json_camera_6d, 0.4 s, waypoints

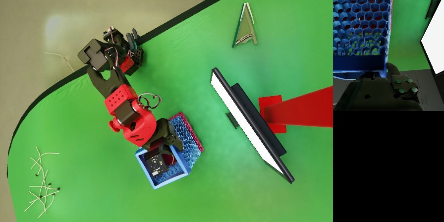R 30 82 408, 57 51 64, 81 -48 -34, 9. Camera 557, -29 -5 -96
{"arm": {"position": [0.030, 0.082, 0.408], "rotation": [-0.134, -0.708, 0.693, 0.807, -0.483, -0.338], "gripper": 0.009}}

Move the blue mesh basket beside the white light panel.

{"arm": {"position": [0.046, 0.062, 0.393], "rotation": [-0.183, -0.688, 0.703, 0.772, -0.543, -0.330], "gripper": 0.000}}
